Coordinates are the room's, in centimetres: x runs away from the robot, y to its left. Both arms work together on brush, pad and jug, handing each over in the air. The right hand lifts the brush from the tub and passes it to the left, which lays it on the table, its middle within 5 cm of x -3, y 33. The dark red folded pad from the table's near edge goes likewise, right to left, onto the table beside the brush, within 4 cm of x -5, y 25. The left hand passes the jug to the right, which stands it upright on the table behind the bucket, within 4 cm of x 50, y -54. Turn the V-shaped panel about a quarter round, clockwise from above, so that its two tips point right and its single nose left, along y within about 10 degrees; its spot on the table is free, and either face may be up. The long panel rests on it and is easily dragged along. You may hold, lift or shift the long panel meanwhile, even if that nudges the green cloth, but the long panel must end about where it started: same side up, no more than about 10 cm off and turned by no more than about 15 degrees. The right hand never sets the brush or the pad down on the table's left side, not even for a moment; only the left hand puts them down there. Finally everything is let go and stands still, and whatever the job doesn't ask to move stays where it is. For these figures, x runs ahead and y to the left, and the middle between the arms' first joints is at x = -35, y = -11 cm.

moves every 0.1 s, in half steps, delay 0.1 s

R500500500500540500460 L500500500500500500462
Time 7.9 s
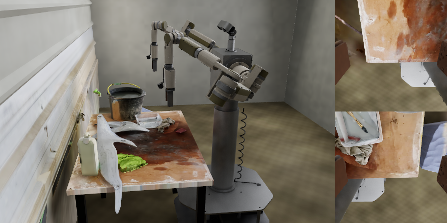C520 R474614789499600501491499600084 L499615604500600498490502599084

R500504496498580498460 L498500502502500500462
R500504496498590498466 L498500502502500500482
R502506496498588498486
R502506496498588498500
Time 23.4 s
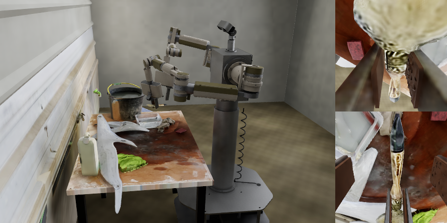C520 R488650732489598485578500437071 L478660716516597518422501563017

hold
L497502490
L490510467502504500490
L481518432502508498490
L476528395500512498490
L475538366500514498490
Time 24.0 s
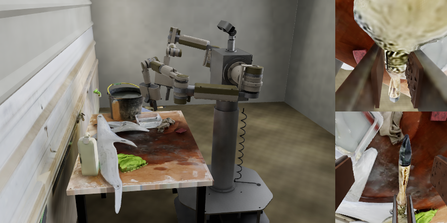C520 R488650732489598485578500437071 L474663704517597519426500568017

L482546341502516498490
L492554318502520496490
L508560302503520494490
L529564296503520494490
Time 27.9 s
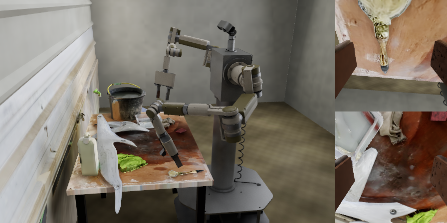C520 R488650732489598485578500437071 L509688592540591512472500596071

hold
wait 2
R504514496502500498500
R519548488507502495500
R545586477511506491500
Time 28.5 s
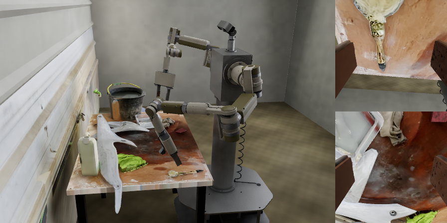C520 R489654731490599488577500437071 L509688592540591512472500596071

R568614465513508489500
R589622456513508489500
R605616447509506489500
R606596448505506489500
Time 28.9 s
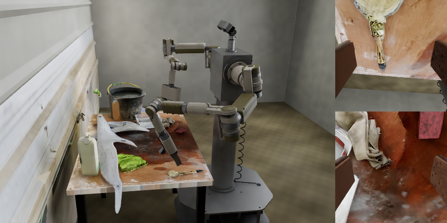C520 R505678723495600497573501431071 L509688592540591512472500596071

R593570456503506490500
R562542471503504494500
R528516487
R506504497
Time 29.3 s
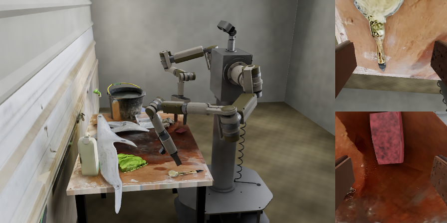C520 R518688717500600499570500429071 L509688592540591512472500596071

hold
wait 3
R503520508498496500500
R513564530498490500500
R529596549500488500500
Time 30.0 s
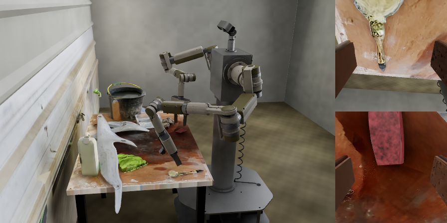C520 R518694719499600498573500431071 L509688592540591512472500596071

R535582546502490498500
R524538523
R508508505
hold
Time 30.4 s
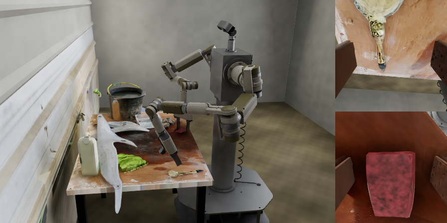C520 R523704725500600499576500435071 L509688592540591512472500596071

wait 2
R500502500
R498504500
hold
R500504500
R500506500
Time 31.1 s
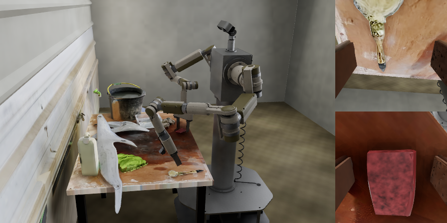C520 R522704725499600499576500435071 L509688592540591512472500596071

hold
R500504500
R500504500
hold
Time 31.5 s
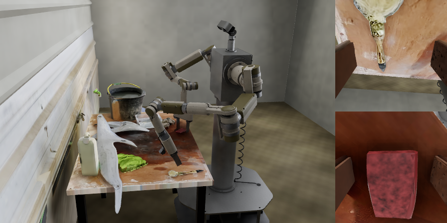C520 R522705725499600499576500435071 L509688592540591512472500596071

R500502500
R500504500
hold
R500504500
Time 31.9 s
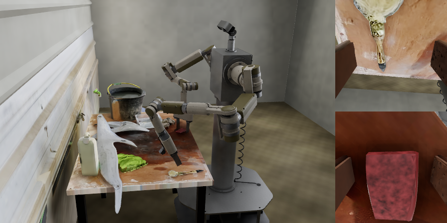C520 R522706725499600499576500435071 L509688592540591512472500596071

R500500500
R500500500
R500500500
R500496500
R500496502
hold
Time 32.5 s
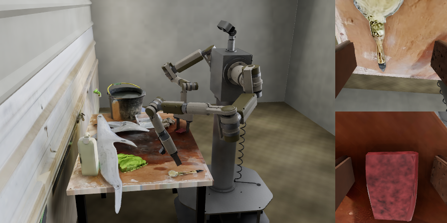C520 R522706725499600499576500435071 L509688592540591512472500596071

hold
hold
R500500500500500500460
R500500500500500500460
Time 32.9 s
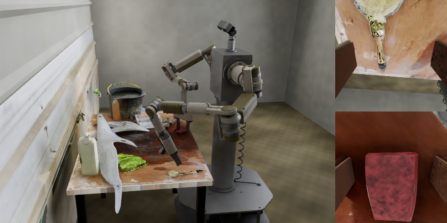C520 R522706725500600499576500435051 L509688592540591512472500596071

R500500500500500500460
R500500500500500500466
R500500500500500500467
R500500500500500500467
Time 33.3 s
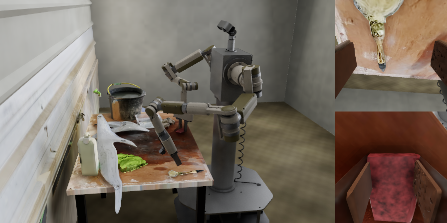C520 R522706725500600499576500435033 L509688592540591512472500596071

hold
R497474490 L496474538500490502500
R492446479 L493448578498480504500
R485434450496500504490 L494440594498480504500
R482434426493500507490 L494440594500480504500
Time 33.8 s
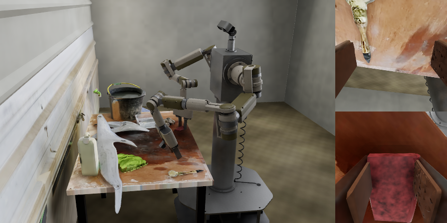C520 R521697720500600498576499435033 L509680604537592514461502592071

R483434418493498507490 L492440594500480504500
R485434418495498506490 L492440592498480504500
R483434418495500506490 L494438594498480504500
R483434418493500507490 L494438594497480506500
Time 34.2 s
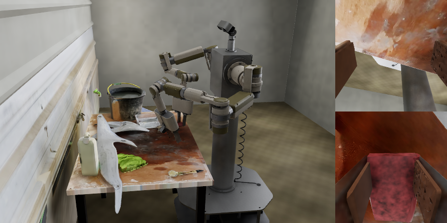C520 R518684703496600494576499435033 L507668624532593519446502584071

R483434418493500507490 L492440594497480506500
R485434418495498506490 L494440594498482504500
R485432418495498506490 L494440594498482504500
R485432418493500507490 L494440594498480504500
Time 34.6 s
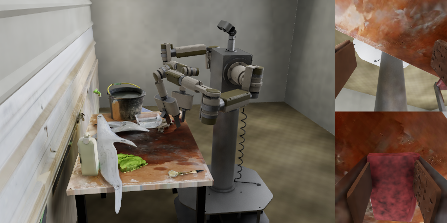C520 R515670686492599490576499435033 L506655644526594522433501574071

R485434420493500507490 L494440594498480504500
R485434420495500506490 L494438594497480506500
R489462453 L496464554500490504500
R497488488 L498490514
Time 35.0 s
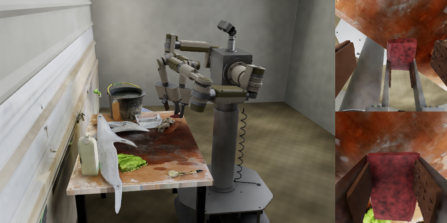C520 R512658671488598486576500435033 L505644661520595524424500565071

hold
hold
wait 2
L505526507
L516572520
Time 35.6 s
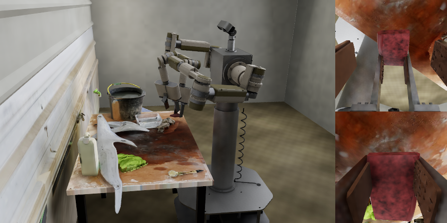C520 R512658671488598486576500435033 L504646661520595524424500565071

L522580523
L515542512
L504510502
hold
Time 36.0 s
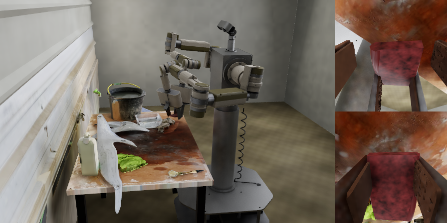C520 R512658671488598486576500435033 L507656664521595524424500565071

hold
hold
L500500500500500498460
L500500500500500498460
L500500502500500500460
